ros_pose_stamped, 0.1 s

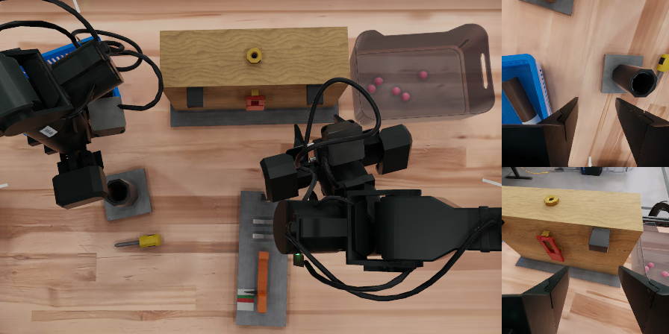R 130 -87 141, 76 23 -61, 24 -97 -6, 50. L 110 228 94, -12 -11 -99, -96 -24 15, 38. Camera 2 1 858, 11 0 -99, 0 -100 0
right_pose: {position: {x: 0.1297, y: -0.0872, z: 0.1409}, orientation: {x: -0.891, y: -0.097, z: -0.435, w: 0.082}}
right_gripper: {position: 0.0499}
left_pose: {position: {x: 0.1100, y: 0.2280, z: 0.0938}, orientation: {x: 0.788, y: -0.610, z: -0.015, w: 0.080}}
left_gripper: {position: 0.0383}

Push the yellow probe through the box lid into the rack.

right_pose: {position: {x: 0.1290, y: -0.0957, z: 0.1448}, orientation: {x: -0.892, y: -0.107, z: -0.430, w: 0.091}}
left_pose: {position: {x: 0.1102, y: 0.2279, z: 0.0937}, orientation: {x: 0.788, y: -0.610, z: -0.016, w: 0.080}}
left_gripper: {position: 0.0376}
